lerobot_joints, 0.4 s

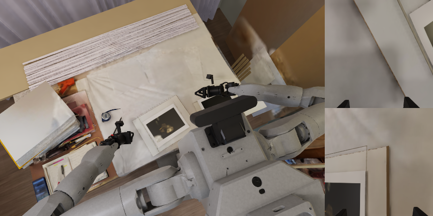R joints -11 -75 53 125 -110 -15 -9, 383 -167 123, 39 69 -61, 14 -70 -70, 49. L joints 7 96 -59 -125 93 19 -1, 293 327 79, 23 -46 -86, -31 -87 38, 41. Camera 94 198 1228, 24 -10 -97, -36 -93 1
{"right_j1.pos": -11.5, "right_j2.pos": -75.4, "right_j3.pos": 53.5, "right_j4.pos": 124.5, "right_j5.pos": -110.1, "right_j6.pos": -14.7, "right_j7.pos": -8.7, "right_grip.pos": 55, "left_j1.pos": 6.7, "left_j2.pos": 95.6, "left_j3.pos": -58.7, "left_j4.pos": -125.1, "left_j5.pos": 92.5, "left_j6.pos": 18.6, "left_j7.pos": -1.3, "left_grip.pos": 45}

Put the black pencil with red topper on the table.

{"right_j1.pos": -12.7, "right_j2.pos": -77.1, "right_j3.pos": 52.4, "right_j4.pos": 123.3, "right_j5.pos": -111.5, "right_j6.pos": -16.0, "right_j7.pos": -6.7, "right_grip.pos": 60, "left_j1.pos": 7.1, "left_j2.pos": 97.2, "left_j3.pos": -56.9, "left_j4.pos": -123.6, "left_j5.pos": 79.8, "left_j6.pos": 21.7, "left_j7.pos": 1.5, "left_grip.pos": 47}
